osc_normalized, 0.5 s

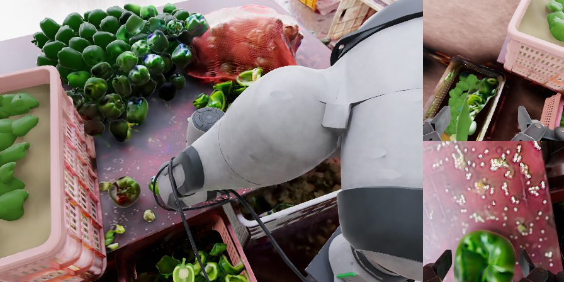R 460 -252 376, 15 -2 -99, -81 57 -13, 89. L 347 447 754, 48 1 -88, -1 -100 -2, 89. Camera 155 -11 1138, 41 -40 -82, -69 -73 1

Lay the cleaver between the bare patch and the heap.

[-0.088, -0.121, 0.435, -0.018, 0.003, 0.200, -1.00, 0.000, 0.000, 0.000, 0.000, 0.000, 0.000, -1.00]
